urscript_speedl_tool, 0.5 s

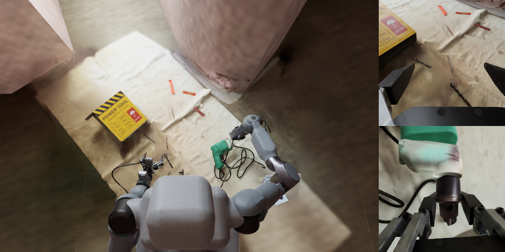R 303 1455 365, -13 99 -2, -41 -4 91, 36. L -228 1307 223, 12 57 81, 99 -3 -13, 101. Camera 1539, -1 96 29, 100 1 0

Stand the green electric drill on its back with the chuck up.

speedl(in_tool([0.150, 0.039, -0.106, 0.23, -0.05, 0.02]), a=5) # right
rq_move(255) # right
speedl(in_tool([0.000, 0.000, 0.000, 0.00, 0.00, 0.00]), a=5) # left
rq_move(0) # left
